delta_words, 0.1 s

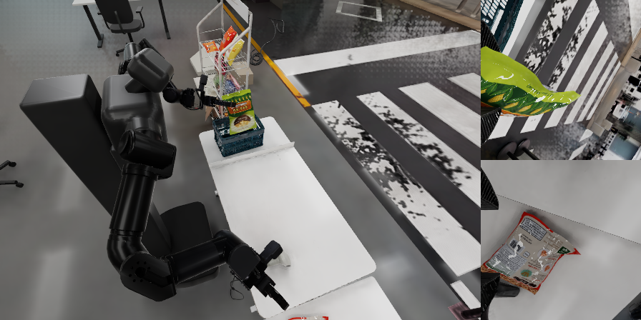R 140 965 147, 52 80 -31, 52 -58 -62, 64. L -46 771 1079, 90 35 25, 40 -46 -79, 50. Camera 1139, 0 76 65, 100 0 0

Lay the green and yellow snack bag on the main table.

R left 5 up 5 away 20 tipaway 5 cw 2 open 1 L left 1 up 1 near 33 tipaway 5 cw 2 tipright 1 close 7
